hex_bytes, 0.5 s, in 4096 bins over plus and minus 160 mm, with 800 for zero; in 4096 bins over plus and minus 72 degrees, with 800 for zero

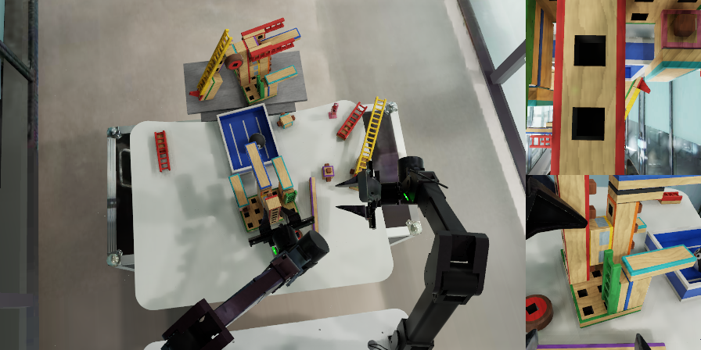R 199 1044 257, -94 33 4, 4 0 100, 53. L 26 1067 229, -29 50 82, -94 0 -33, 31. Camera 1200, 0 96 29, 100 0 0

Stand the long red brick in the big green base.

8008008008008008006DD8DD80182B81084D82ED70
